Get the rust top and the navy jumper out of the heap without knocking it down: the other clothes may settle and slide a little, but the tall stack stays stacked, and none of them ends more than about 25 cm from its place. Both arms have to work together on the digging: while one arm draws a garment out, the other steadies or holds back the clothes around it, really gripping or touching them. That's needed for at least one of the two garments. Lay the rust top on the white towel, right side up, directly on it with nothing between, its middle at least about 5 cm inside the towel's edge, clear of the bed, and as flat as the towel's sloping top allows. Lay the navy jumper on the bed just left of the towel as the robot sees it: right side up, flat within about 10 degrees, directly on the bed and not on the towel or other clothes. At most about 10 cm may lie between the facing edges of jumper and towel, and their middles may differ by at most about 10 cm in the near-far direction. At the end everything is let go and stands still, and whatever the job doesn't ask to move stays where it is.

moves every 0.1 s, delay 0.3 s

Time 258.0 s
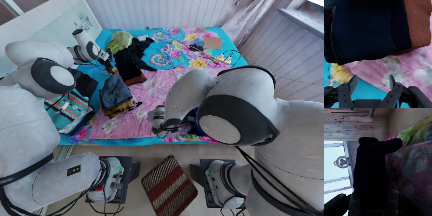C561 R563666308596527497473596511053e544544276 L380647434507597523531520407073e393557303

R500502500499499505511 L518482506503502503500
R498502500498499503500 L521487507504502503491
R496504499498499502500 L525492509506503503491
R495504500498499503500 L534494510507503503493
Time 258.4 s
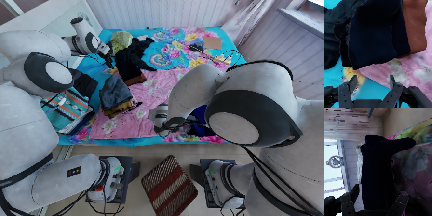C561 R563666308594534497466594508075e547540275 L388636437503597526526524407073e397552301

R492502500 L533494510506503503495
R490502500 L529493511506503503494
R487502500 L532495512507503502500
R492503500 L521496507504501501500
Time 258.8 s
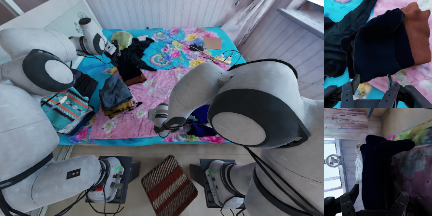C561 R562666308593535497465593506075e547540275 L399634441501594534521533408063e401550301

R493503500 L519496507504501502494
R491502500 L523493510505502503494
R487502500 L537495513507503503500
R491502499 L522497507504502502500
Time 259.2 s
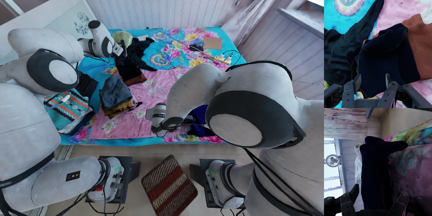C561 R558666308593536497465593506075e546541275 L408634445501591541517541410056e405550301

R489501499 L516496508504501502495
R483500500 L522494511505502502495
R476498501 L538495514507503503500
R485500500 L523497509504502502500
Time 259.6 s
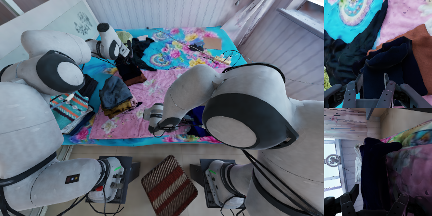C561 R554666308593536497465593506075e544542275 L418634449501588548513547413051e409551303

R489498500 L516495509504501502494
R487495501 L521493512506502502494
R480492502 L538495514507503503495
R486496501 L524497509504501502500
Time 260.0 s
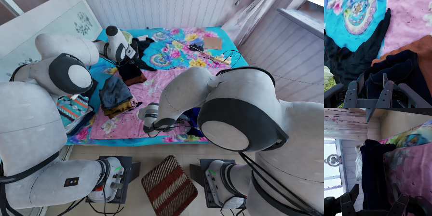C561 R548664308593535497465593506075e542543274 L429634453501584554508554416045e414554304

R494489502499503503505 L516494510504501502495
R498478504499505505505 L521493512506502503495
R496468506499506506500 L536496514508503503500
R495467504498505505504 L532503512506502502500
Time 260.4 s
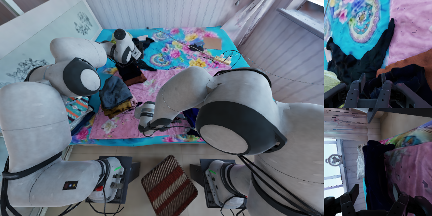C561 R542661309593536496464593506076e542542273 L440634457501580560504560420039e419558306

R496473503498505504500 L517505511504501502500
R496474505499505504500 L510506510504501502500
R498484503499503503500 L510501507503501502500
R498489501499502502505 L506503504
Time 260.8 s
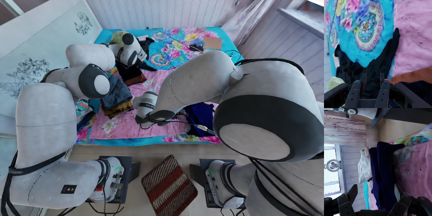C561 R540647311590542488459591508084e547536271 L452637461502575566499566425035e423564308

R498491501499502502505 L499504503
R498487503499503503505 L500507503
R499488503499502503500 L502504503
R499493502 L502500503
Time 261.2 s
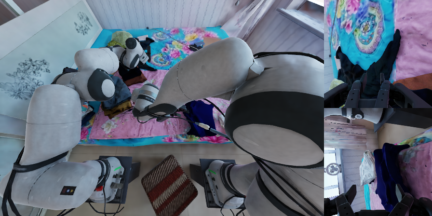C561 R540640312588544483457590509089e550533269 L454641463502573568498568427035e425569309

R498496501500501501500 L502499502
R498495501 L502500502
R499495502500501502500 L501500502
R499495502 L501500502
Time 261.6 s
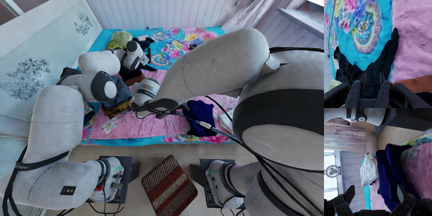C561 R539635313587546481456589510089e551531268 L454645463503573568498568427035e425572310

R500496502499501502500 L502499502
L502496502
R500502501 L502493502
R500503501 L501493502
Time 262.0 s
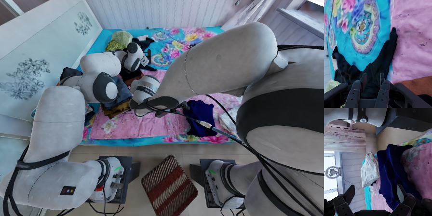C561 R539632313586547480455588510089e552530268 L454647463503573568498568427035e425573310

R499503500 L501494501
L501495501
L501494501
L501494501
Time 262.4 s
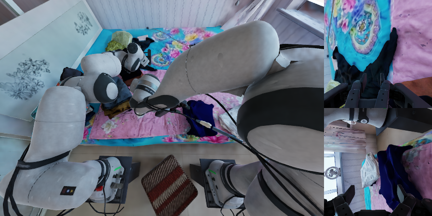C561 R539632313586547479454588510089e552530268 L454647464503573568498568427035e425574310

L501494501
L501494501
L501494501
L501496500
L501498500
hold
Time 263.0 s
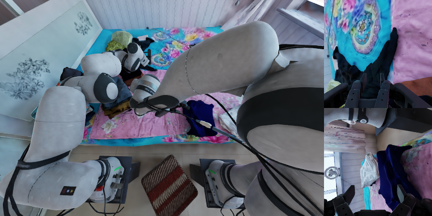C561 R539633313586547479454588510089e552530268 L454646464502573568498568427035e425574310

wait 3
R502496506500508499500 L498511500500498501500
R504492512499516498500 L496523500500496503500
R504490518498521498500 L496530500501496504500
R502492517498520498500 L496528501501497504500
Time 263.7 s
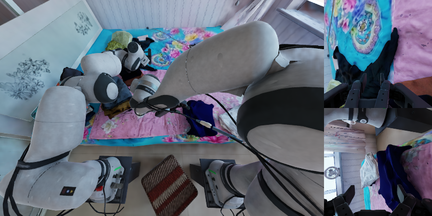C561 R539632313585547477455588512089e552532270 L454647464501573568498568427035e426575310

R499491512498518497500 L491517500499497503500
R500490513498518497500 L488510499497497502500
R502492515499519497500 L488502497496498501500
R503494515499520498500 L488501496495498500500
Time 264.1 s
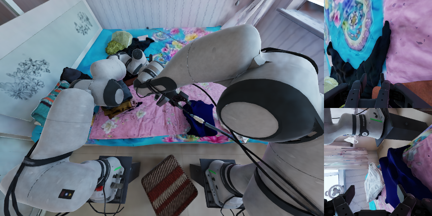C561 R541629320576544452462590522089e552539278 L452659463493574567498567426035e428581311

R501495513499519499500 L486502495495498500500
R501495513499519499500 L486501495494499500500
R502497513499519499500 L488501496495499499500
R503498514499519500500 L486500496496498499500
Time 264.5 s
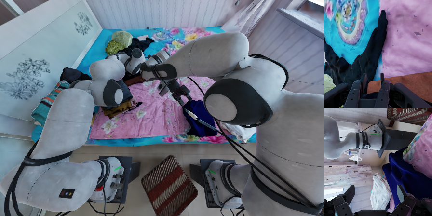C561 R543626325560541432472591530089e554548287 L446660462489577562500563422035e427581311

R503499514500519500500 L483501497497498500500
R502498513500519500500 L485502495497499500500
R502499512500519500500 L480502496496498501500
R502500513499519500500 L477502496496497501500
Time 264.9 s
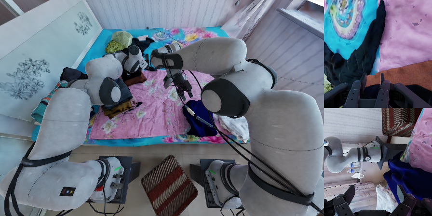C561 R545625331539541417482591536089e559556294 L442659461489580558503559419035e425579311

R502500513499519500500 L476501497496496501500
R502500514499519499500 L477501497497496500500
R501500514500519499500 L476500497497496500500
R500501514500519500500 L476500497498495500500
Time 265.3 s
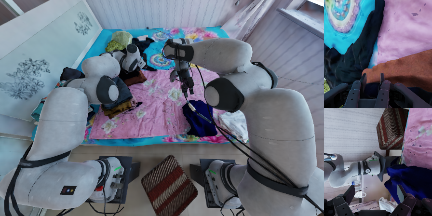C561 R546625336514540410492592539089e567562300 L435660459486583554506555417035e423578311

R500502514500519500500 L475501497498495500500
R500502514499519500500 L475501496498495500500
R499502514499519500500 L473501496497494500500
R499502514499519500500 L473501496497494500500
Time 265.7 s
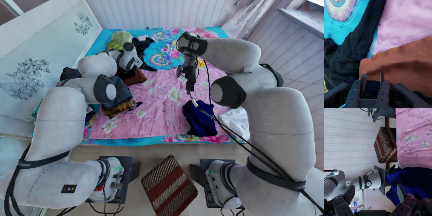C561 R547626343488540409504592540089e576564303 L427659458483584551512553416035e420577311

R499502514499518500500 L474500496498495500500
R498503514499519500500 L475501496498496500500
R497503515499519500500 L473502494498496500500
R497503514499519501500 L473502493497496500500
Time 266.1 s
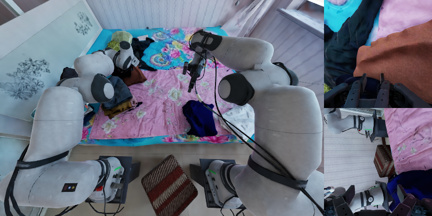C561 R548627349463539415515592536089e583562303 L417660457479586547519550416035e418576311

R498503515499519501500 L474502493497497500500
R498504515499519500500 L472503493497496500500
R497504515500519500500 L471504493497496499500
R495504515500518500500 L472504492497496499500
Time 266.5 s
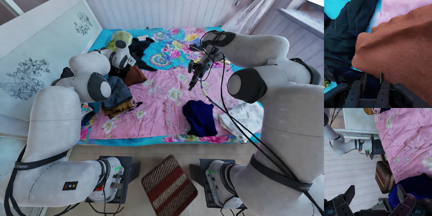C561 R547628356441538429523593529089e588556301 L408660455477587543524548415035e415575311

R494506514499518500500 L472504490496496499500
R494507514499519500500 L472505489495496499500
R494507514499519501500 L473508487495497499500
R493506514500519502500 L473510487495497499500
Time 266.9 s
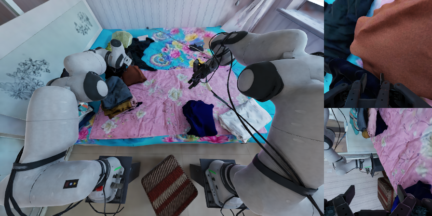C561 R546630363424537447531593521089e591549297 L398660453476589539529545415035e411574311

R491508515500519502500 L475511487495496499500
R491509514500519502500 L476509486495496499500
R490509513500519502500 L477509486495497499500
R489509515500519502500 L477510486495498498500
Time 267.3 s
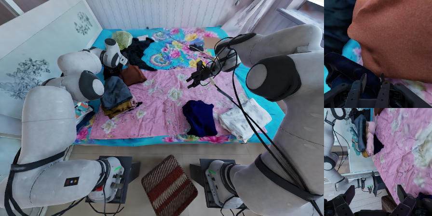C561 R544633370411535471533594511089e591543293 L389661449475591533534540415035e407574310

R488510514500519502500 L476510485495497498500
R488510514501518501500 L476510486495497499500
R492506508501511500500 L485507491497498499500
R493504507500509501500
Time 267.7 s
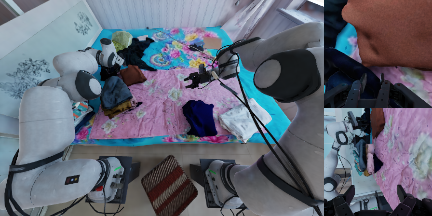C561 R540637376405532496532595501089e590538289 L381663445476593527538535414035e404574310

R494504511500511502500 L505499501
R494507509500512501500 L502500499
R495504503501506500500
R496501505501505500500
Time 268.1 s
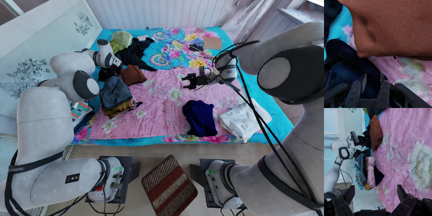C561 R537640381406530513530595495089e589535287 L377664442476594524540532414035e403574310

R497502507500506501500
R495505505500507501500
R495503505501507500500
R496502506501507500500
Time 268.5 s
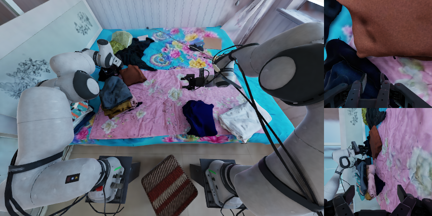C561 R536641383407530523529595492089e588534286 L377664442476594524540532414035e403574310

R496502504500505501500
R497501502
hold
hold
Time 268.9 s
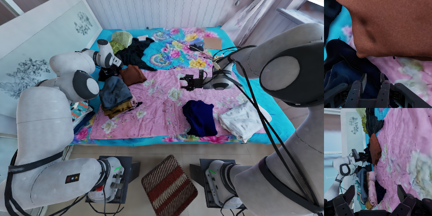C561 R534642385409529531527596489089e587533285 L377664442476594524540532414035e403574310

hold
L504506500500507497506
L509511500500514493506
L508514499501516491512
L506512498501515492507
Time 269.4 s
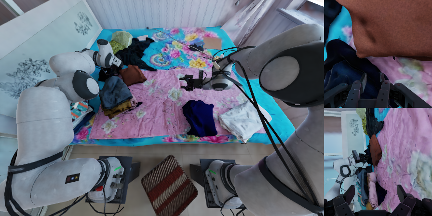C561 R534642385409529531527596489089e587533285 L378665442478594525536532412036e401573310

L507512499500508496505
L505512500
L507508500
L508502498499499500500
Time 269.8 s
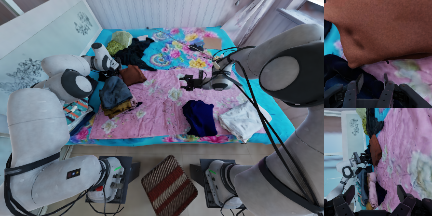C561 R534642385409529531527596489089e586533285 L381670441494596528522529407048e396573309

L509499495
L510499494498500500500
L511500495
L513501496498500500500
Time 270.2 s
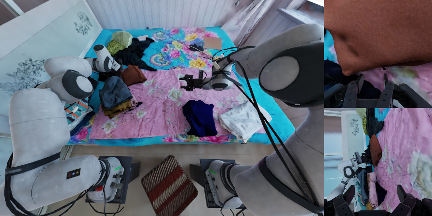C561 R534642385409529531527596490089e586533285 L384672441494596527523528407048e397574309

L516501494
L517500493497500500500
L517500493
L517500494497500500500
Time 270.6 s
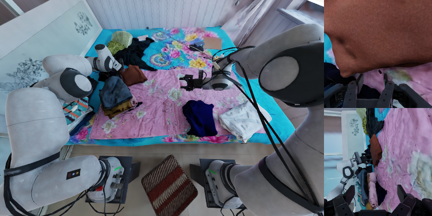C561 R534642385409529531527596490089e586533285 L388672439494597525523526406048e398571308

L517501495
L516501494497500499500
L517501494
L517500493498500499500
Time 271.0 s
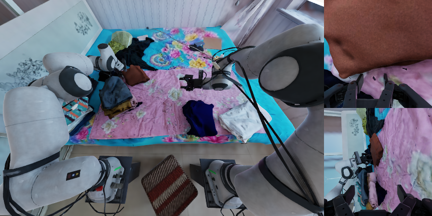C561 R534642385409529531527596489089e586533285 L394671436494597522523523405048e400569308

L517500494498500499500
L515500495
L511500497498500500500
L507501498
